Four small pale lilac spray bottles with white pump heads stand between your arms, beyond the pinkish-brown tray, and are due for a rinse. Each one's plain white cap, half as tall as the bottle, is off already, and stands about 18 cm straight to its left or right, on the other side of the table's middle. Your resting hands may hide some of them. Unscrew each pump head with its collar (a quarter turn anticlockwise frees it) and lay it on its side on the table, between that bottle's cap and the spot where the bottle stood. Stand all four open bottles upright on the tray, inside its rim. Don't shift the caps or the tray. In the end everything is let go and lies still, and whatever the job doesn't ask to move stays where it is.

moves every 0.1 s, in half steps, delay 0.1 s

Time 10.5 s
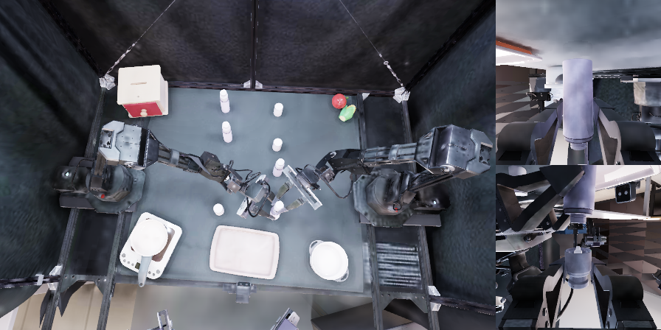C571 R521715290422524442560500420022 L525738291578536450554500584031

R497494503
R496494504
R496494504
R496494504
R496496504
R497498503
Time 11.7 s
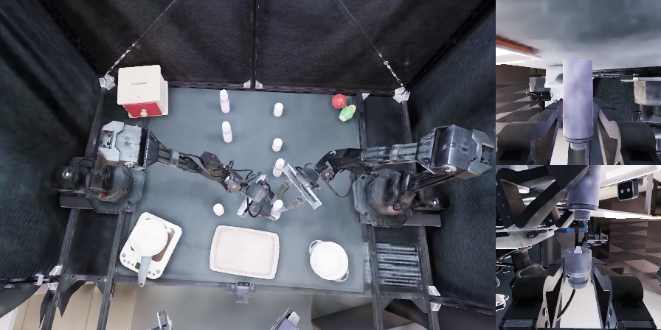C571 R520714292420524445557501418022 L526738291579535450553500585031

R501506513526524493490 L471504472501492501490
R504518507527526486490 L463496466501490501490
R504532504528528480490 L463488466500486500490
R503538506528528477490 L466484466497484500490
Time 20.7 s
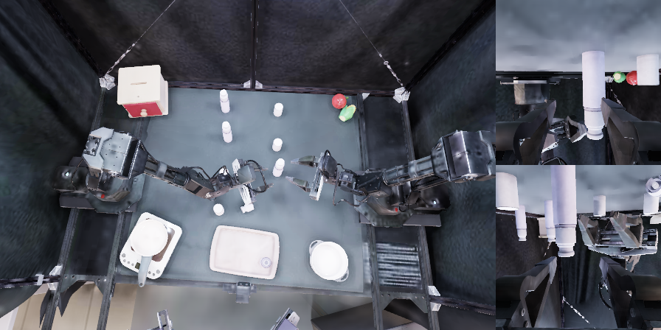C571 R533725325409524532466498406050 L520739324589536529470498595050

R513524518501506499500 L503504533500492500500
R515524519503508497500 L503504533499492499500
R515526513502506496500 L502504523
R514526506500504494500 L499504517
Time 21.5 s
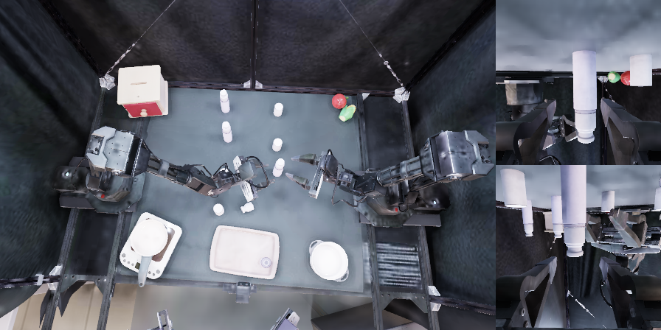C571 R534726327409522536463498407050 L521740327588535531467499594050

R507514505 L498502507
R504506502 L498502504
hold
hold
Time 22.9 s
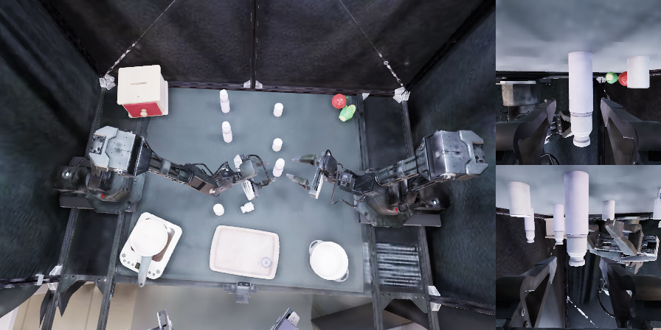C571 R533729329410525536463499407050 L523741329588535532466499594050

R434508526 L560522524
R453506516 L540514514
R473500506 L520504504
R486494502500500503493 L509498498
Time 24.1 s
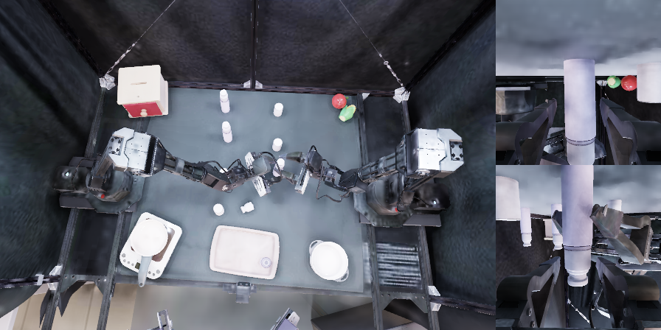C571 R525730332410524537462499407039 L531744332588536532466498594045

R499498499500500500461 L500500497500500500460
R499498499501500501476 L500500497500500500468
R500498500500500500478 L500498497500500500469
R499498499500500500478 L500500500500500500470
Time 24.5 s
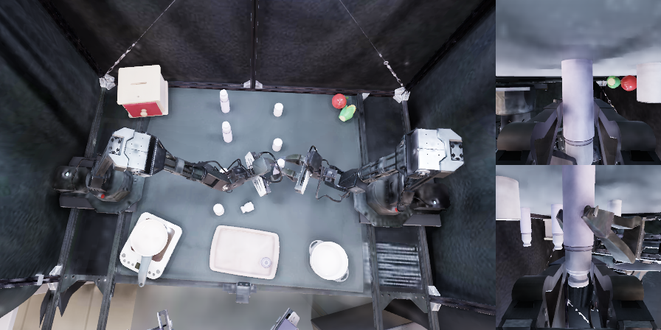C571 R525730332410524537462499407023 L531744332588536532466498594031

R500500497500500500478 L500498497499502499470
R500494497500486500490 L499496496500516500490
R499490496500470500490 L502490493500530500490
R500488492500460500490 L499488490503540500490
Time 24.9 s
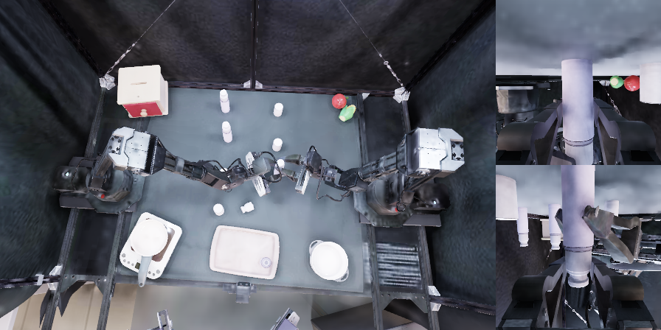C571 R524730332408524530469499405023 L531744332590535525473500596031

R499484484501454501490 L496484484504546502490
R502484476503452500490 L494482476504550502490
R500482476504452502490 L493484474504550502490
R498482477504454502490 L492482477506548500490
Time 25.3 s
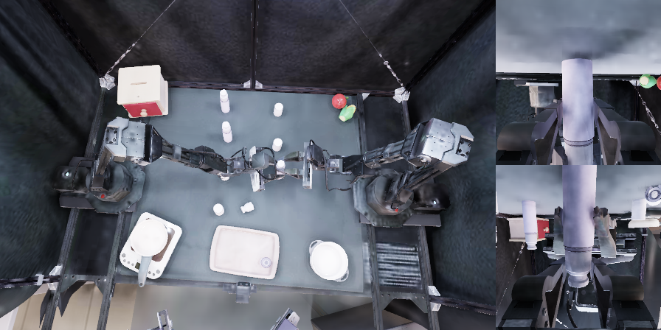C571 R524728328403524503497499400023 L532742328593535499501501600031

R500484476503454500490 L494484476506548500490
R501484475503454500490 L493488471506548500490
R501484475503454500490 L494486473504548499490
R501486475503454500490 L493490469504548499490
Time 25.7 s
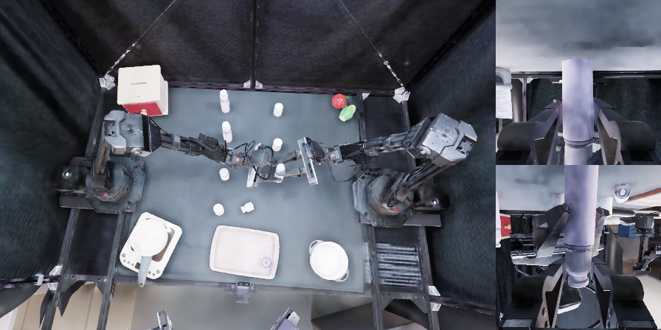C571 R524725323406523475525500403023 L531739323589536472529500596031

R503492470501454499490 L494490467503548500490
R503494473501460499490 L496492469503542500490
R504498475501464499490 L496496472501536499490
R503488489500480497490 L498498483500522500490
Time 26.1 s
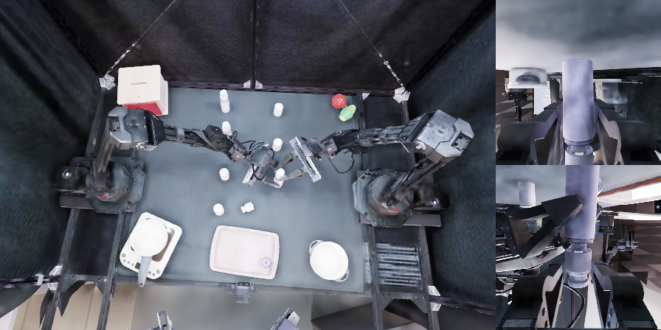C571 R524722317416523452550501413023 L529738317579536450554499584031

R503480500499492499490 L500496494500510500490
R503476506
R503476506
R502480509
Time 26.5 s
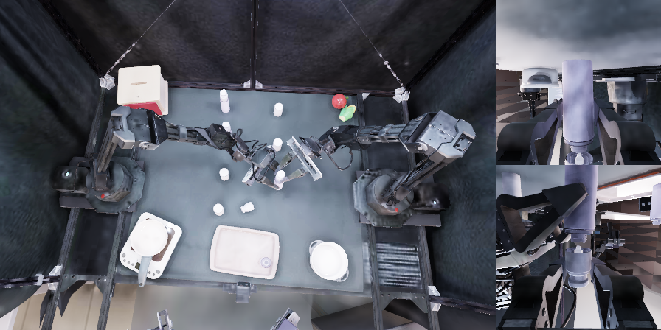C571 R524719316418523448554501416023 L529738316576536447558499582031

R502482509
R501480510 L498502504
R500480508 L500498506
R498484510 L500498506
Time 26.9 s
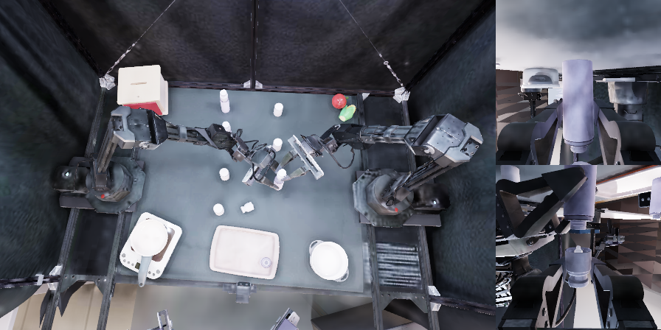C571 R524716316418523447554500416023 L529738316576536447558499582031

R500490508 L500500503
R500496508
R498498510
R498498510
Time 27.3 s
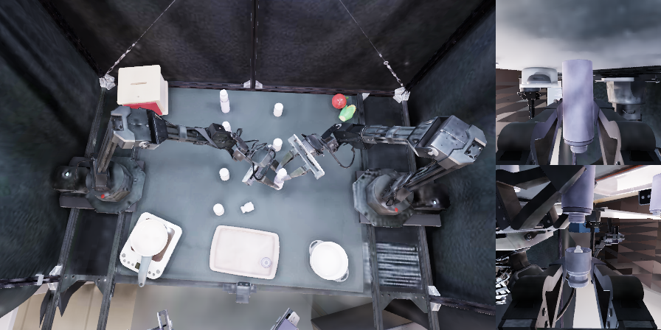C571 R524715316418523447554501416023 L529738316577536447557499582031

R498498510
R500498506
hold
hold
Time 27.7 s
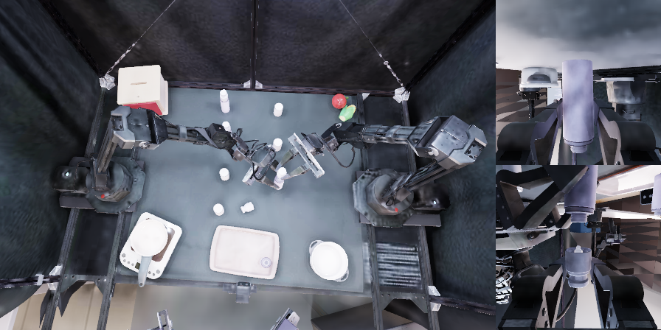C571 R524715317418523448553500415023 L529738316577536447557499582031

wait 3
R498502504504510496490 L492506491500498500490
R495502510510520493490 L484510482500496500490
R495508510515530489490 L475508466500494500490
R496518504515534486490 L471502453500494500490
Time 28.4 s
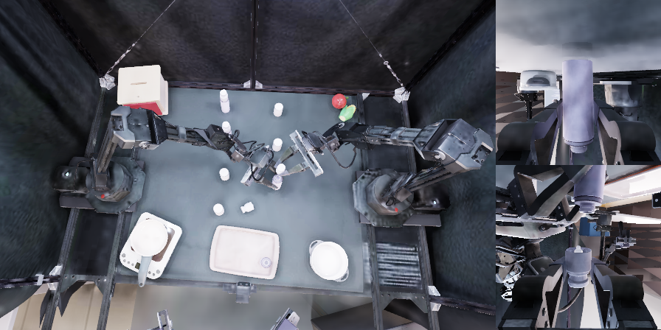C571 R523714320413528460543505410023 L527741316578537450554501584031

R493526501513534482490 L470490441501494499490
R490532504514536479490 L469486436501494499490
R486538505514534477490 L470484432501494499490
R484544506512534475490 L472484431501494499490
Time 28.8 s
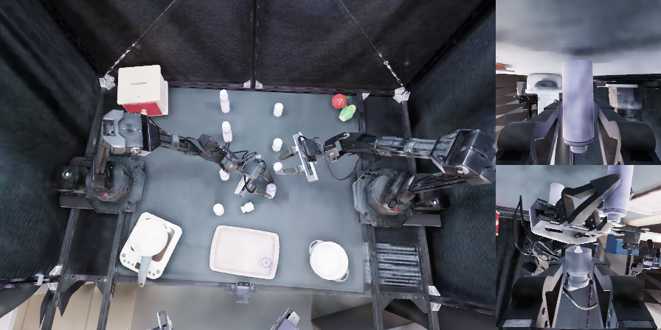C571 R520717323410541484522510403023 L522742307580538454550500587031

R483550505512532472490 L476478430500494497490
R480552508513532469490 L476476427500494497490
R473548509510530466490 L476476427
R470550509504528463490 L476476427500496500490
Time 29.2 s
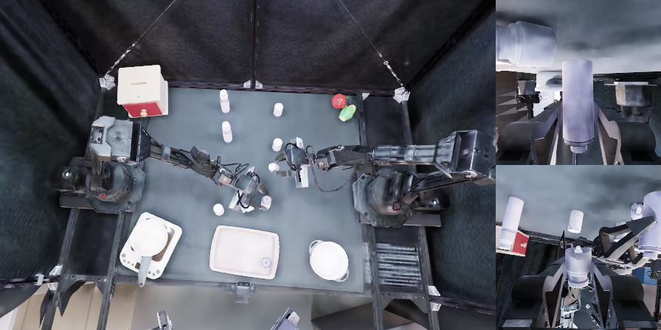C571 R517725326418556506504517402023 L518740296583537458545500589031

R467548506502524460490 L478478428
R467550506500520459490 L478478425500498500490
R467548503497514459490 L478482428
R469546502493514457490 L478482428501500499490
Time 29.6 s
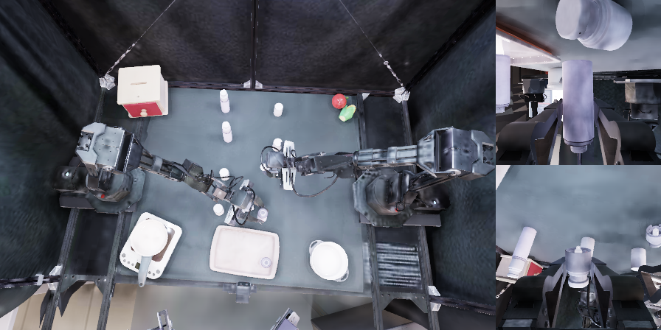C571 R512734328435574518495519402023 L514737285584538461543500590031

R470544497486512456490 L477486431501500499490
R470540497485508457490 L476490432
R471540495483504458490 L479496435499500499490
R472538496483502458490 L480498440
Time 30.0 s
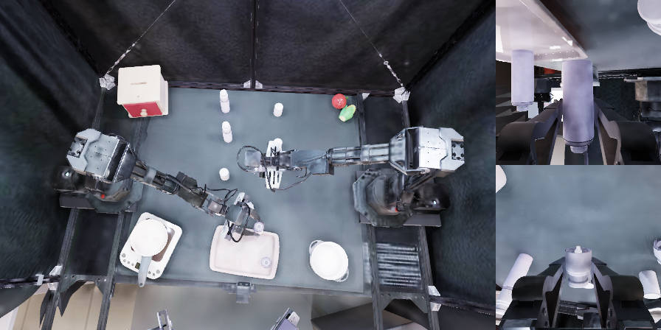C571 R507741329459590514492512401023 L511736275584538462541499591031

R475534499482502460490 L480508445500500500490
R482530501483502461490 L484514453
R489518502488500473490 L487516465
R491514502491500476490 L490520474
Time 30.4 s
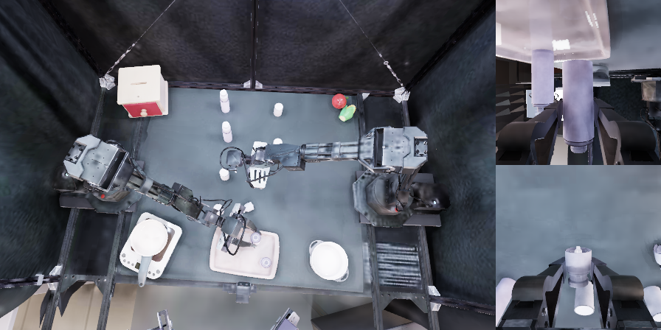C571 R504747328481598505493504400023 L509738268585538463540499592031

R494514500492500477490 L491520478501500501490
R496514501492498477490 L491518476
R496508501494498484490 L491516478
R497510503496498487490 L492514483
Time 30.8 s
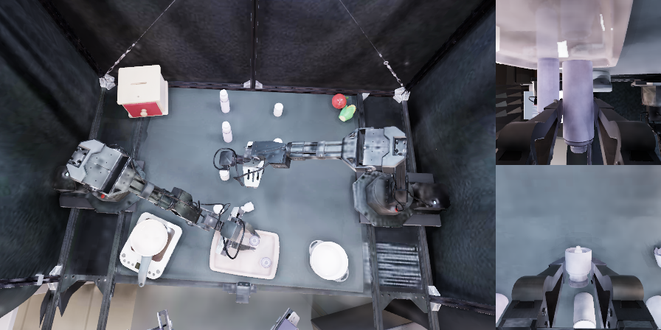C571 R504750328495600500492500400023 L508740267585539465538500592031

R499510501499498487490 L495518486
R499510501501498486490 L495518486
R499510501501498486490 L495516486
R499504499500498492490 L495510486503506497490
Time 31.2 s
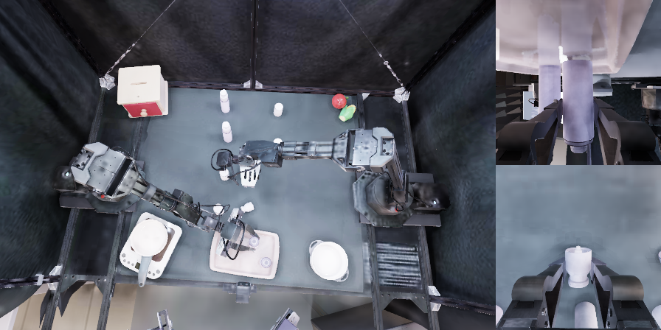C571 R504753329503600499492499400023 L508743267585539465538500593031

R496498498 L496506487
R494494500 L495504486
R496496498 L493504487
R497496497 L495502486
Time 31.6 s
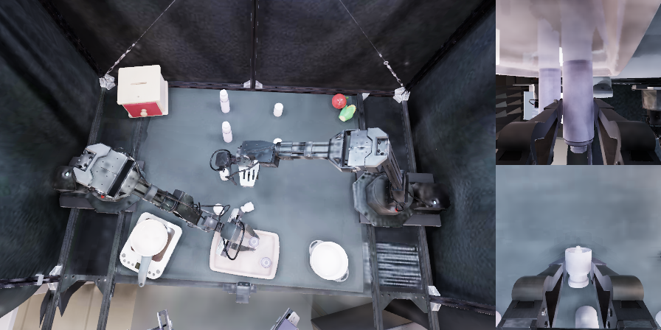C571 R504753329505600499492499400023 L508743267585538465538500592031

R494494497 L496500487
R499496499 L495500488
R499496499 L496502493
R496496496
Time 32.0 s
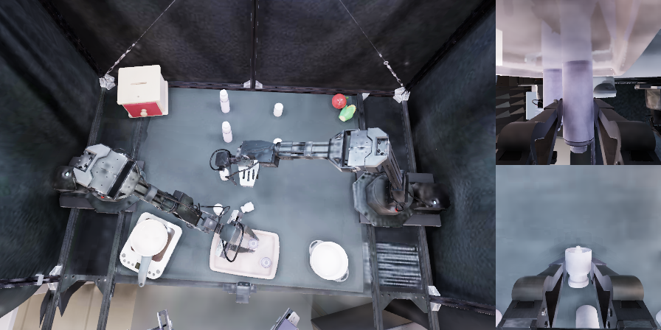C571 R504753329505600499492499400023 L508743265585538463540499592031

R497496497
R497498497
hold
hold
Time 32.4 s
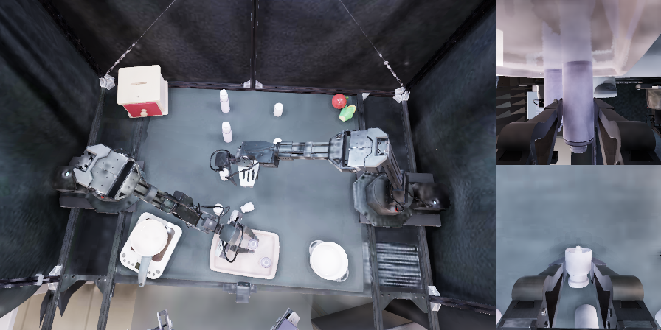C571 R504753329505600499493500400023 L508744265585538463540499592031

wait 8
R500500500500498500514 L500500500500500500514
R500500500500498500511 L501498501500498500511
R501500499500500500509 L500500500499500501509
hold
hold
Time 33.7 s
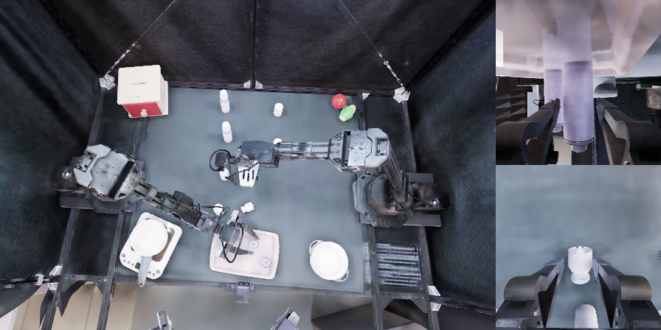C571 R504753329505600499493500400033 L508744265585538463541498591041

hold
R500484500501500510518 L488494505500498500510
R497470500502500520518 L475486512500498500510
R497446500503500533511 L460474518499500499506
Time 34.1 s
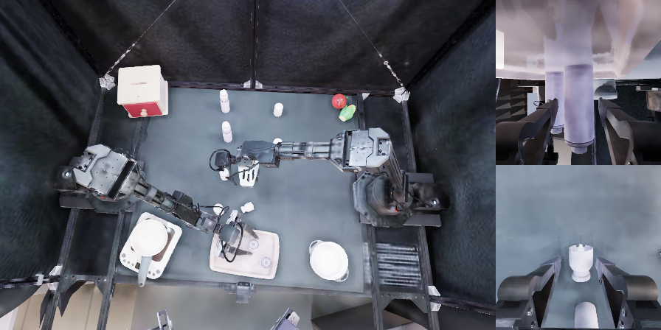C571 R503750328499600500493500400049 L506744266584540464539499592049

R500436500501500540500 L450464519
R498442510503504541500 L449466539500498497500
R495450521504508540500 L452470555500494497500
R499474520502508526500 L471482545499494499500
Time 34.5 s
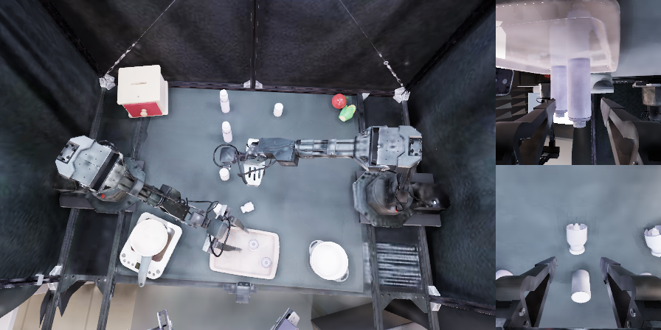C571 R501739328474597502493500400050 L496740271585539464540499592050

R499484523503508524500 L478486559499490499500
R499488528505510526500 L476488571499486499500
R497488530505510526500 L479488571499486499500
R497490532505512523500 L480492576499484501500
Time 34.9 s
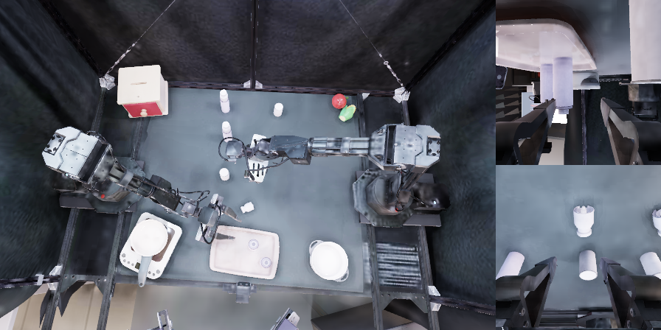C571 R499735331459591506489501401050 L492738281587539469534499594050

R496492534503512524500 L478492580497484500500
R494492535505514526500 L478494583497482500500
R497496538505514526500 L479498587497482500500
R497498538506514524500 L478498585497482500500
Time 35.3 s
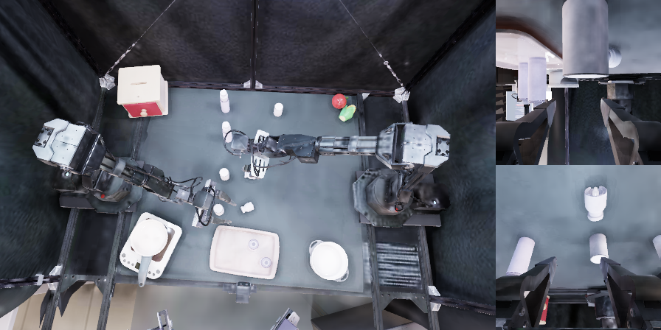C571 R496733336445583512483503401050 L488737294589539477525500597050

R496498539505514526500 L478500588499480499500
R500502527502510517500 L485502563500486500500
R500500530504510516500 L486502562499486499500
R500502533503512519500 L483502570497482500500
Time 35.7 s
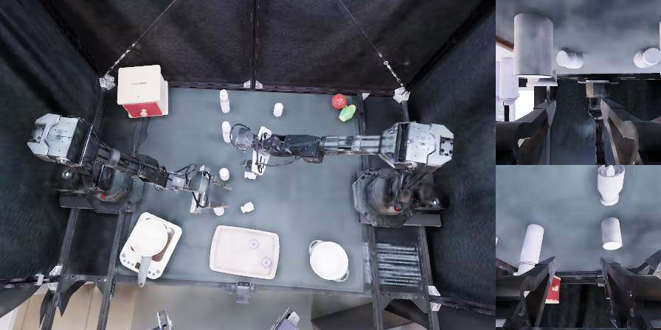C571 R494731340435574517478503403050 L485736306591538484517500599050

R498500537505512523500 L479502587497478500500
R503506533504510516500 L484502566497484500500
R501504534504512516500 L484502566499484499500
R501508534505512517500 L483504570500484500500
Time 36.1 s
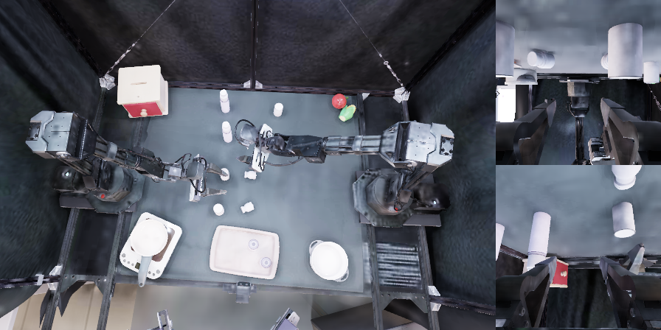C571 R492729344427565522472502404050 L483736318593537493507501600050

R501510540505512520500 L479506587499478501500
R504518531504510513500 L485504563497484500500
R506518533504510513500 L485506563499484499500
R504520534504512516500 L483506570499482499500
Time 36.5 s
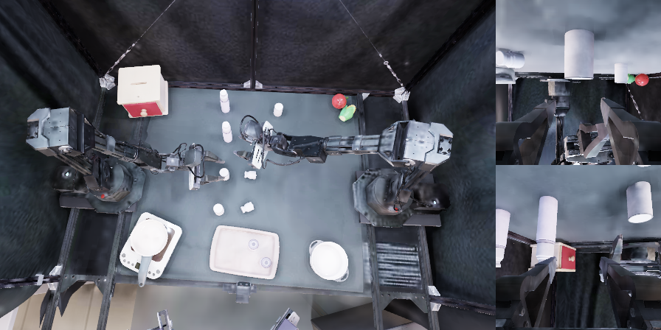C571 R491727348421554528468502405050 L480736329593536502497502600050

R503520538503512519500 L478512585499478501500
R504520540505512520500 L476516590499478501500
R505518541505512520500 L477516587500480503500
R507518537505512517500 L480516576500484503500
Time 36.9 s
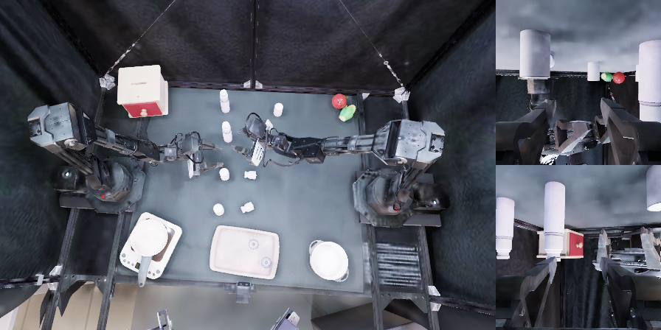C571 R489725353415540535463501407050 L477737344592536513485502599050

R509520533505510514500 L486514567501486501500
R509520530502510511500 L492510559501488499500
R509520527501508510500 L495508551501490499500
R512524525501508507500 L498506545501492499500
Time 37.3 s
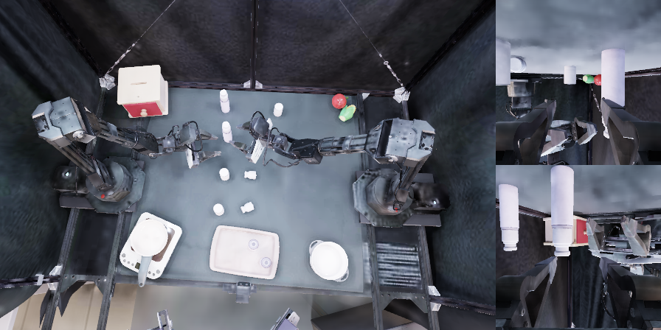C571 R488724357413530539459500409050 L475739353591536520478501598050

R510524520500506503500 L500504533501494501500
R511526517499506501500 L499504528
R512526516499506501500 L500504527501496501500
R513524518499506501500 L500504530
